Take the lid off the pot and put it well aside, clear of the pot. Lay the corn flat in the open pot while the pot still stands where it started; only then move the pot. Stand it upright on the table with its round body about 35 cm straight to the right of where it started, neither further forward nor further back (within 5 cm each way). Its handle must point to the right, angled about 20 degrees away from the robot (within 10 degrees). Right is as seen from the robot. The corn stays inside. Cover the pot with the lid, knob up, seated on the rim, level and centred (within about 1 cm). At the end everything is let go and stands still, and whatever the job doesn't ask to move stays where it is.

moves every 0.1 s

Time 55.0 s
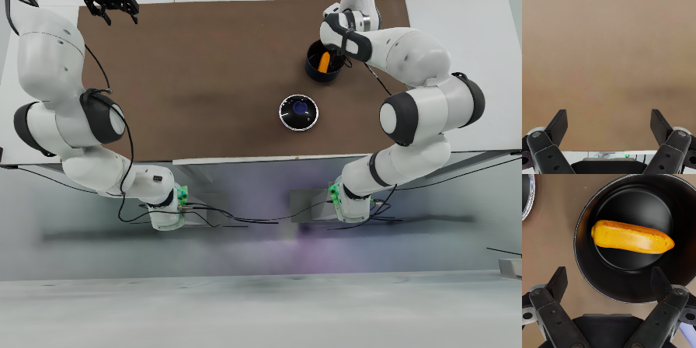C578 R570757425498600498514502599087e594647316 L381706423502600493600498505087e391649309

R480496455502527497500
R480496455502527497500
R479497455502527497500
R479496455501527497500
R478496456501527498500
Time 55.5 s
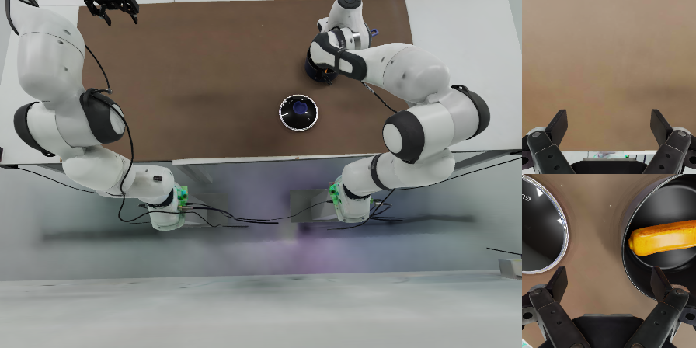C578 R561758413499600498544502590087e594646308 L381706423502600493600498505087e391649309

R478496456502527498500
R476497455502528499500
R474497453502528499500
R474497452502527499500
R474496452502526499500
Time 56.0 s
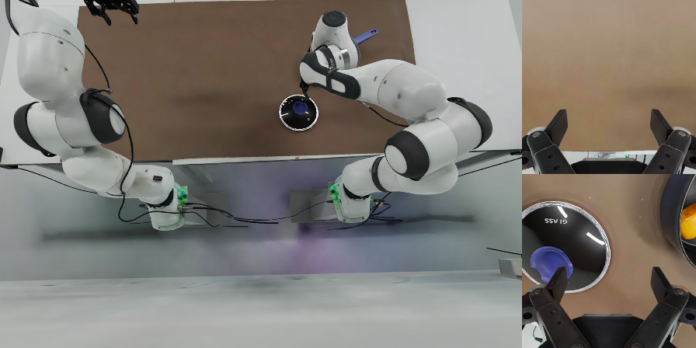C578 R550760397500600498574501567087e594645298 L381706423502600493600498505087e391649309

R481496461502520500500
R483498464502517500500
R486501467502515500500
R486502469502514500500
R488502471502512499500
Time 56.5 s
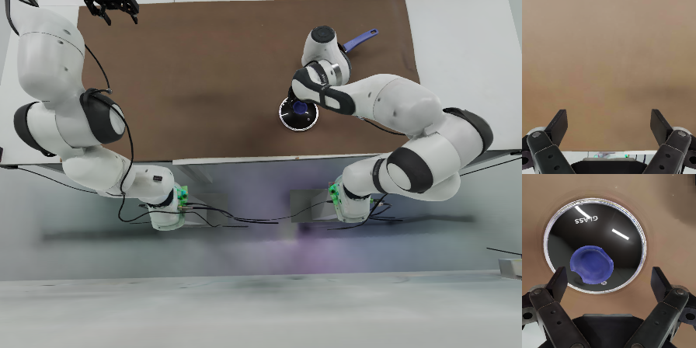C578 R542762386500600498586501551087e594645292 L381706423502600493600498505087e391649309

R491500476502510499500
R496501482502508499500
R499503486502506500500
R501504489502504500500
R501504490502503500500
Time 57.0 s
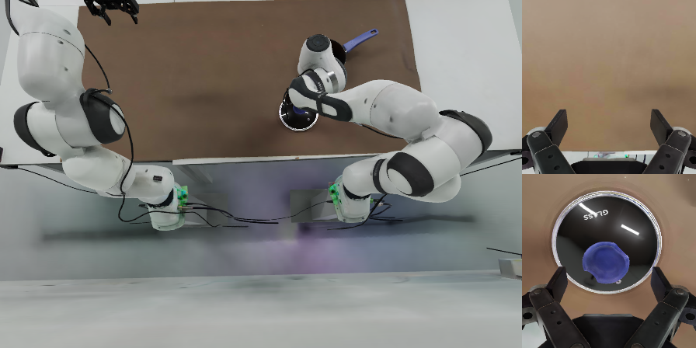C578 R540765382500600498589501545087e594646290 L381706423502600493600498505087e391649309

R500504491502503500500
R499505491502503500500
R499505491501503500500
R499503492
R499500493
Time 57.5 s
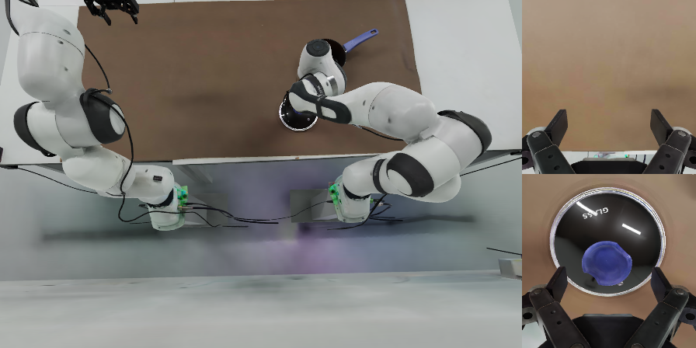C578 R540767381500600499590501544087e593646290 L381706423502600493600498505087e391649309

R499499494
R498498495
R498498495
R498498495
R498498494
R499498494
R499498495
R500498496
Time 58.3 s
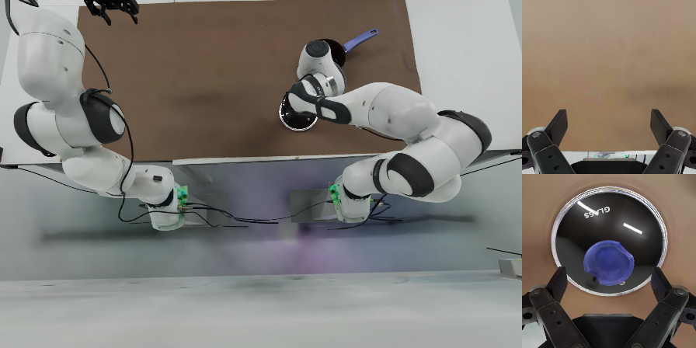C578 R539767381500600499590501543087e593646290 L381706423502600493600498505087e391649309

R500498496
R500498496
R500498496
R501498496
R501498497
R502497498
R502497499
R502497499
R502497499
R502497499
R502497499
R502497499
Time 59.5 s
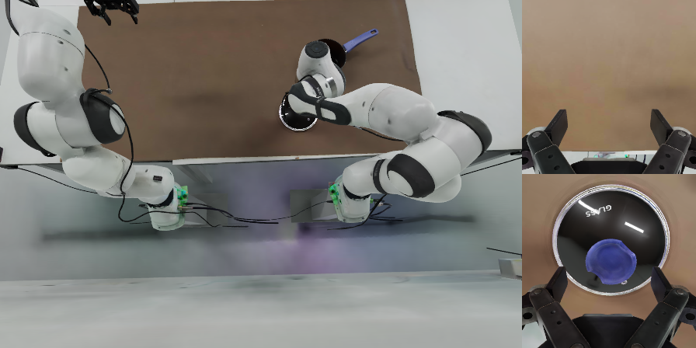C578 R539767380500600499590501543087e594646290 L381706423502600493600498505087e391649309

R502497499
R502498499
hold
hold
hold
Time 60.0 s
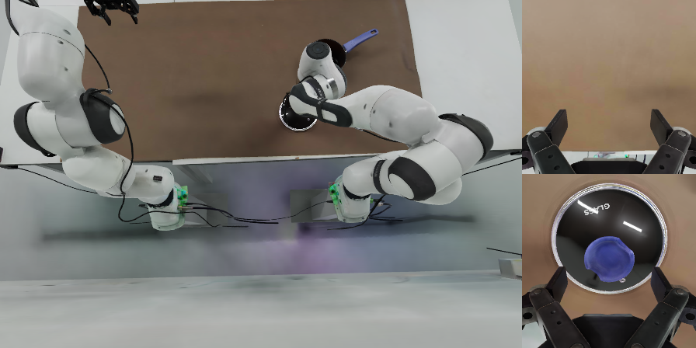C578 R540767379500600500591500542087e594646289 L381706423502600493600498505087e391649309

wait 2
R499507501
R499514502
R499520503
R498524503
R496525504
R495523504
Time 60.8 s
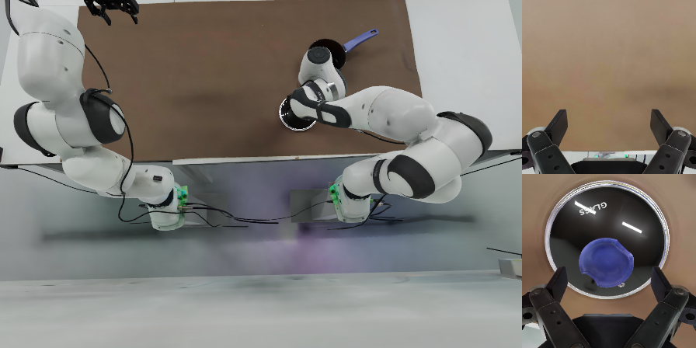C578 R541771379499600501591500542087e594646290 L381706423502600493600498505087e391649309

R494520505
R495518505
R495517505
R496517504
R496517504
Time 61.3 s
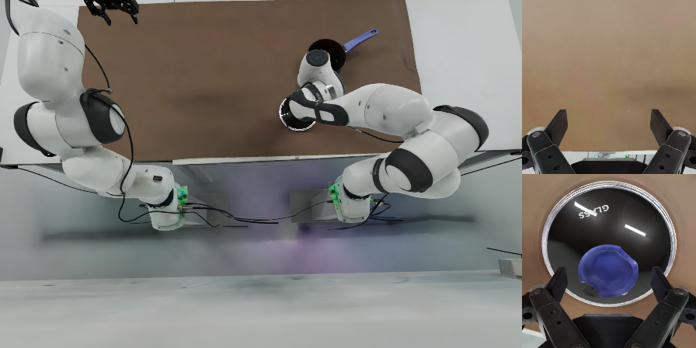C578 R540775379499600500591501542087e592645293 L381706423502600493600498505087e391649309

R497515504499499499460
R497512504500499498460
R497510505500499498460
R498508505500499498460
R498508505500499498460
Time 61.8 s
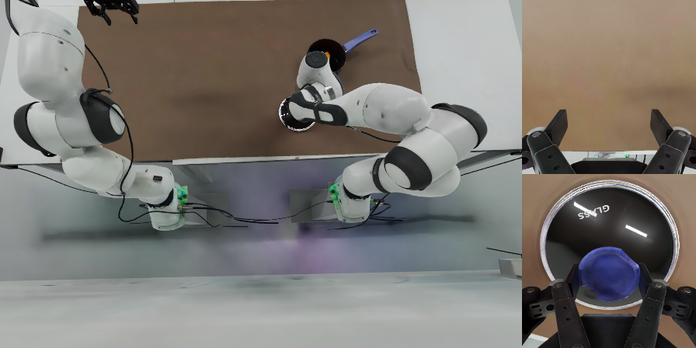C578 R540776379499600500591501542062e592645294 L381706423502600493600498505087e391649309

R499508505499499498460
R499508505499499498460
R499508505
R499508505
R499508505
R499508505
R499508505
R499508505
R499508505
R499508505
R499508505
R499508505
R499508505
R499508505
R499499505
R499490505
R501470509499500499490
R503450512
R509432523501503499490
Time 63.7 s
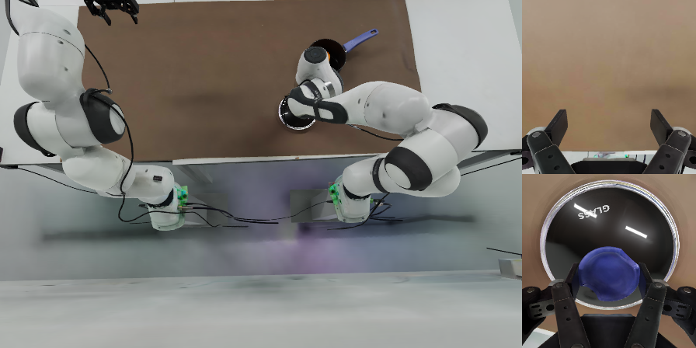C578 R539772380499600498591501541062e592645294 L381706423502600493600498505087e391649309

R517421531502505499490
R528424541502506499490
R535432548502507499490
R536451550501507499490
R535468549501506499490
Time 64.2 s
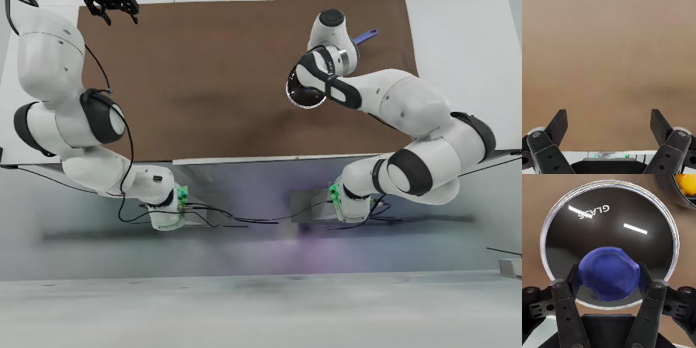C578 R546749395498600501595501531062e594646291 L381706423502600493600498505087e391649309

R532480548500504499490
R522489536
R521493537498501499490
R523494540498502499490
R527493545499502499490
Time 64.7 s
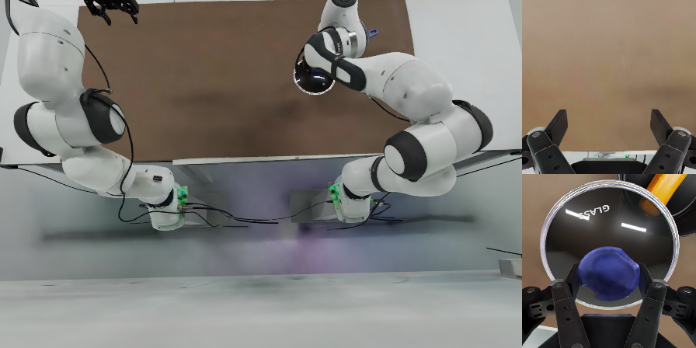C578 R553747408498600501597502525062e594645299 L381706423502600493600498505087e391649309

R523493537
R524493539499501498490
R525493541499501498490
R528492545
R523493537499500499490
